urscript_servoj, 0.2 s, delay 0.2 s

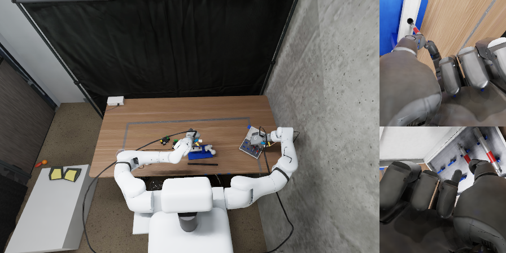R joints -7 -72 -56 -60 -111 59 -53, 470 -508 57, 20 -30 -93, -58 -80 13, 18, tips -59 -150 230, -56 -175 231, -30 -144 134, -9 -147 131, 10 -154 123. L joints -4 35 90 -129 64 49 -64, 465 -46 159, 9 23 -97, 97 -24 4, 5, tips -55 160 218, -55 175 221, -30 153 127, -9 155 123, 10 161 115. Camera -190 -2 1392, 54 -2 -84, -5 -100 -1
servoj([-0.1157, -1.2628, -0.9807, -1.0450, -1.9319, 1.0344, -0.9255]) # right
rq_move(206) # right
set_thumb([-0.059, -0.150, 0.230]) # right
set_index([-0.056, -0.175, 0.231]) # right
set_middle([-0.030, -0.144, 0.134]) # right
set_ring([-0.009, -0.147, 0.131]) # right
set_little([0.010, -0.154, 0.123]) # right
servoj([-0.0651, 0.6040, 1.5733, -2.2499, 1.1114, 0.8513, -1.1236]) # left
rq_move(242) # left
set_thumb([-0.055, 0.160, 0.218]) # left
set_index([-0.055, 0.175, 0.221]) # left
set_middle([-0.030, 0.153, 0.127]) # left
set_ring([-0.009, 0.155, 0.123]) # left
set_little([0.010, 0.161, 0.115]) # left

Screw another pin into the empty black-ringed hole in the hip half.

rq_move(208) # right
set_thumb([-0.059, -0.149, 0.230]) # right
set_index([-0.056, -0.174, 0.231]) # right
servoj([-0.0982, 0.6058, 1.6377, -2.2454, 1.0864, 0.8891, -1.0784]) # left
rq_move(255) # left
set_thumb([-0.055, 0.160, 0.219]) # left
